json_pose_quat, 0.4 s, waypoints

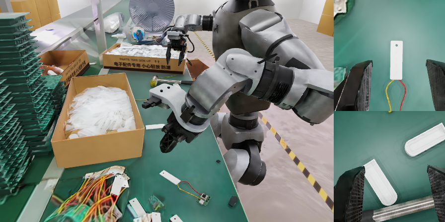R 146 -271 110, 24 59 -77, 92 -38 -1, 41. L 199 244 106, 34 -36 -87, -69 -72 2, 37. Camera 228 637 403, -5 -87 -49, -100 6 0
{"right": {"position": [0.146, -0.271, 0.110], "rotation": [0.191, -0.783, -0.522, -0.279], "gripper": 0.041}, "left": {"position": [0.199, 0.244, 0.106], "rotation": [0.106, 0.897, -0.359, 0.234], "gripper": 0.037}}

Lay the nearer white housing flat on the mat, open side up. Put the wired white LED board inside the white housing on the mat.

{"right": {"position": [0.131, -0.256, 0.033], "rotation": [0.205, -0.622, -0.739, -0.162], "gripper": 0.040}, "left": {"position": [0.200, 0.244, 0.032], "rotation": [0.098, 0.895, -0.365, 0.237]}}
